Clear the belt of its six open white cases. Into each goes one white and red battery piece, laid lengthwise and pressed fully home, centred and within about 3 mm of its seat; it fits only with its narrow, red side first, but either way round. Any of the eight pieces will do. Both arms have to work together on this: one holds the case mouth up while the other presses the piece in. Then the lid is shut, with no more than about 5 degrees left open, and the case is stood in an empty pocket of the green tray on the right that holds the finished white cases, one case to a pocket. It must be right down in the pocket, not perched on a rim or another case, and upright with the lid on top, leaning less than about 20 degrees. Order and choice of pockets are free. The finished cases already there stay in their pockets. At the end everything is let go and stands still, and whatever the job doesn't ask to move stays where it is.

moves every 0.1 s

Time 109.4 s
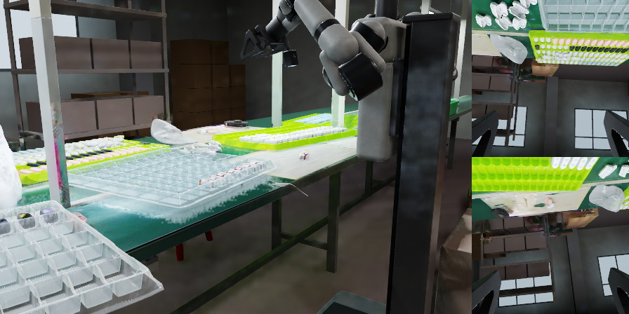C512 R589489667436561547437493423089e685505634 L508491563438562548442505419089e564504479

Re500500500
R499500501e499500501
R498499503499500501500e498501503
R496497505498500503500e497502505
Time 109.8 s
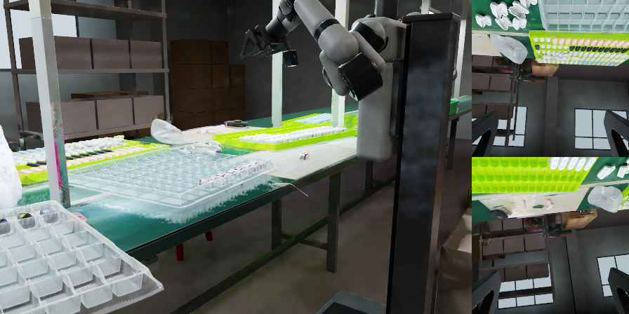C512 R588489667435561546437491423089e684505635 L508491563438562548442505419089e564504479

R496494508498500504500e496502506
R495493510497501504500e495502508
R494491512496501505500e493502510
R493491512496500506500e492502511
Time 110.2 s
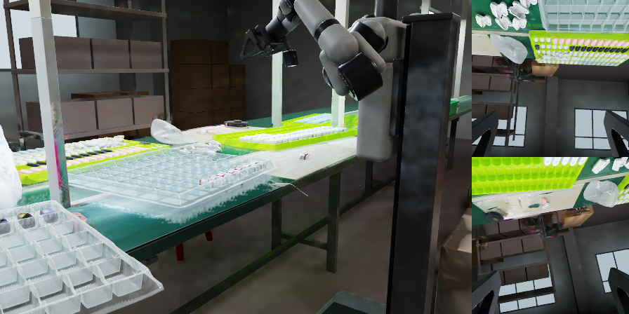C512 R586488671432560542438484423089e682506638 L508491563438562548442505419089e564504479

R492489514496500506500e492503511
R490489514495500507500e490502513
R489488515495500507500e489502514
R488487515494500507500e488501515
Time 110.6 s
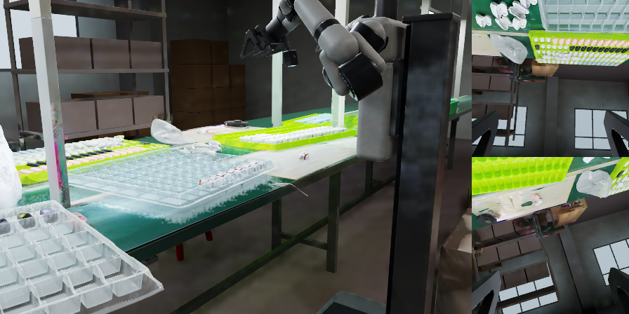C512 R583486675428559537440474424089e679507642 L508491563438562548442505419089e564504479

R486485516494499507500e487500516
R484486515494499507500e486499517
R482486514493499507500e485499517
R480485512493498507500e484497518
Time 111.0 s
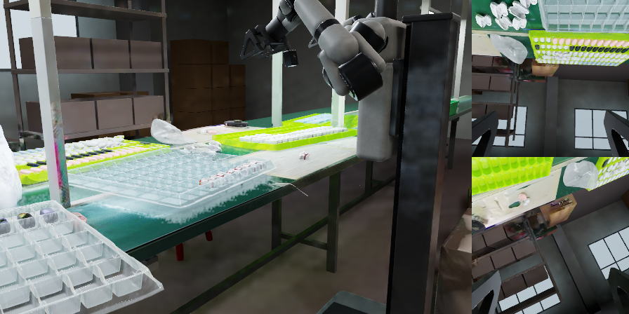C512 R575482681422556528445460427089e672506650 L508491563438562548442505419089e564504479

R479484512493497507500e483496518
R477484510493496507500e482494518
R475484508493496506500e481493519
R473484504493496504500e480490519
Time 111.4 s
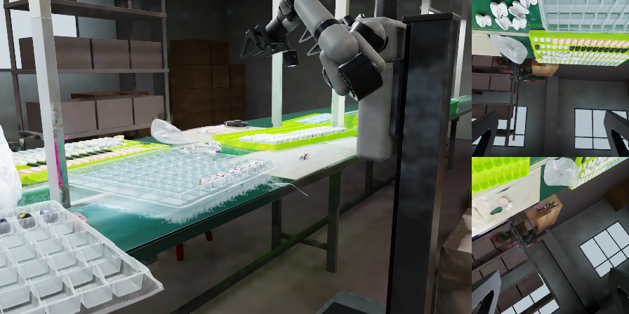C512 R565479684417554516452448429089e665504657 L508491563438562548442505419089e564504479

R471484501493496504500e479488518
R470484499494495503500e479487517
R469486496494494502500e478485517
R468485492495494501500e478483516
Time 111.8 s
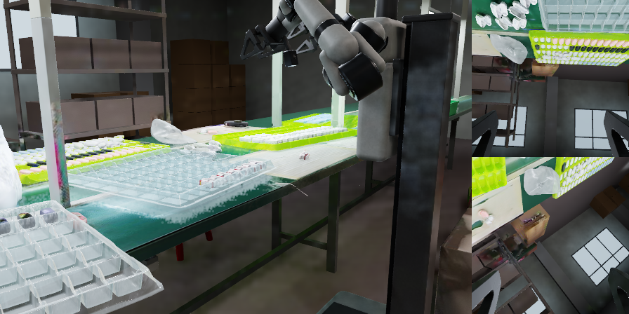C512 R552476683416554503459440432089e657499663 L508491563438562548442505419089e564504479

R467486489495494500500e478481514
R467488485496494499500e479479513
R468490482497494498500e480478511
R470491479498493497500e480476509
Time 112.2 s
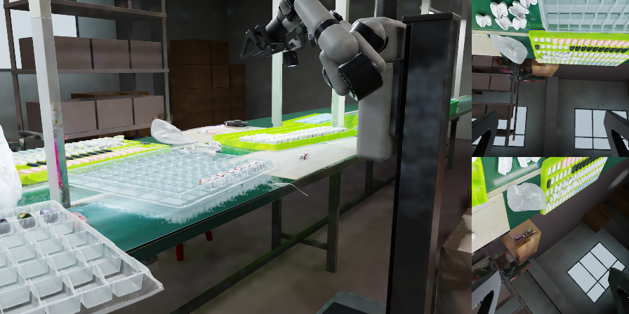C512 R539475676419558491462437432089e649491668 L508491563438562548442505419089e564504479

R471494477498494496500e481475508
R473496475499494496500e482474506
R476499473501494495500e483474504
R479503474502495494500e484473502
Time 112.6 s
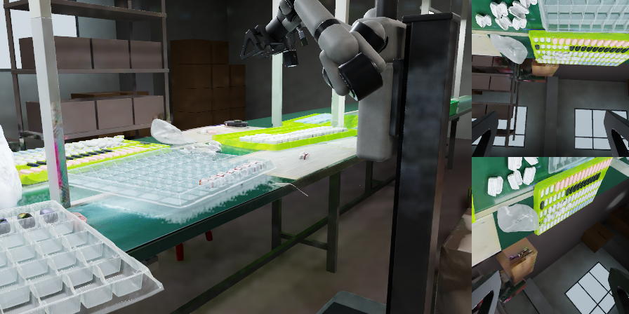C512 R529478665426565482462439430089e642481670 L508491563438562548442505419089e564504479

R481505473503495493500e485472501
R484508474503496492500e486471499
R488510475504496492500e487471497
R492512477506496492500e489472496
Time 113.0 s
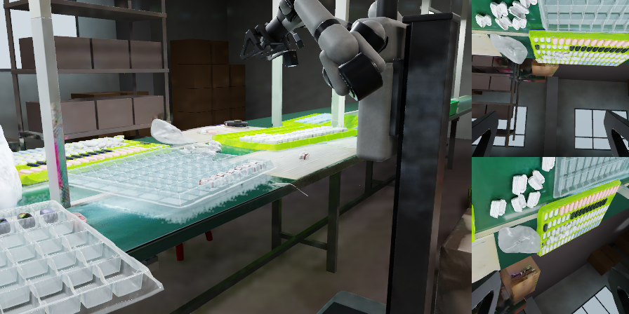C512 R525484655436574480460446426089e637471670 L508491563438562548442505419089e564504479

R495515480507497491500e490473494
R498516483507498491500e492473493
R501517487507499492500e494474492
R503517491508499492500e495475491
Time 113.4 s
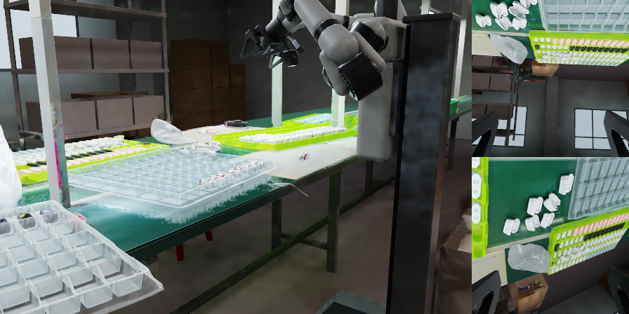C512 R525495647450585486455460420089e634460667 L508491563438562548442505419089e564504479

R506519494509500492500e495477491
R507518497509500492500e497478490
R510517500508500493500e498479490
R510516503508501493500e499480490
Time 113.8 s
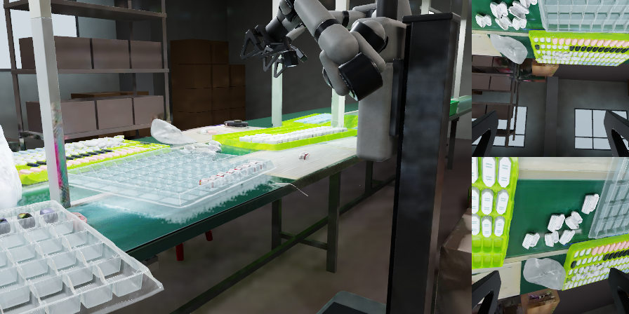C512 R529504646460592494452473417089e633453664 L508491563438562548442505419089e564504479

R511515505509501494500e499482490
R512513507509501494500e500483490
R512511508508501495500e501485491
R511509510507502495500e501487491
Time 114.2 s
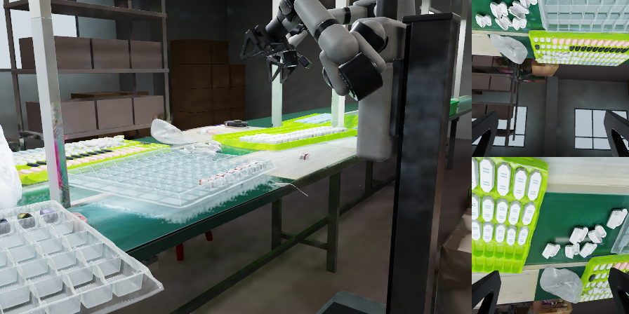C512 R536512649471596505448489415089e633446660 L508491563438562548442505419089e564504479

R510508509506501496500e500489492
R509507509506501497500e501490493
R507505508505501498500e501492494
R505503507504501498500e501493495
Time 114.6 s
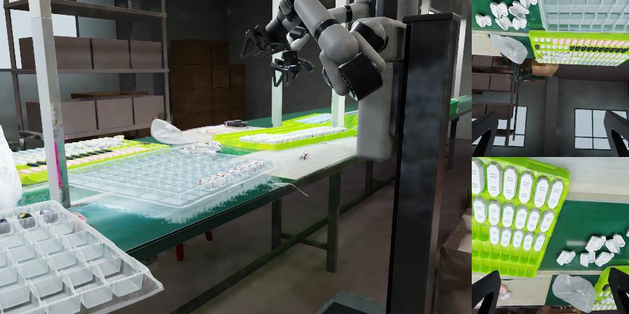C512 R541516652477596512446498416089e634443657 L508491563438562548442505419089e564504479

R503501505503501499500e500495496
R501500503e500497498
Re500498499
R499499500
